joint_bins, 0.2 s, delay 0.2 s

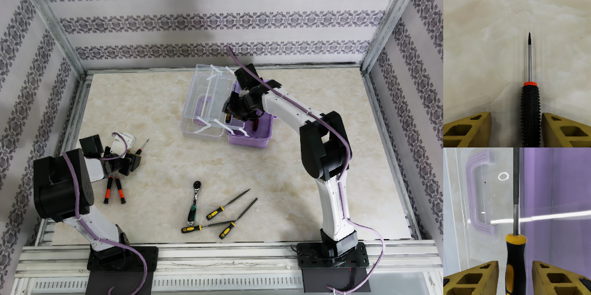R joints 28 125 102 -37 -13 46, 459 -23 95, 32 43 -85, -18 -85 -50, 25. L joints 20 97 32 12 31 35, 347 325 13, 64 -33 -70, -47 -88 -1, 35. Camera -170 2 965, 49 1 -87, -1 -100 -2

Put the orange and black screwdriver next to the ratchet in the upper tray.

123 117 127 114 130 121 65 127 123 130 123 127 126 0
